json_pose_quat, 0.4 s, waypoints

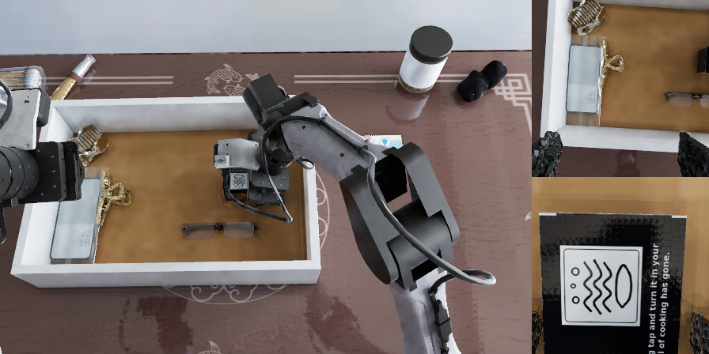R 377 19 25, 1 33 -94, 100 -3 0, 91. L 272 273 309, 43 -1 -90, 1 -100 1, 74. Camera -4 -1 860, 42 0 -91, -5 -100 -2
{"right": {"position": [0.377, 0.019, 0.025], "rotation": [0.116, -0.709, -0.685, -0.118], "gripper": 0.091}, "left": {"position": [0.272, 0.273, 0.309], "rotation": [0.004, 0.975, 0.006, 0.221], "gripper": 0.074}}

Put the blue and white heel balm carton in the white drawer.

{"right": {"position": [0.378, 0.008, 0.100], "rotation": [0.121, -0.709, -0.685, -0.117], "gripper": 0.092}}
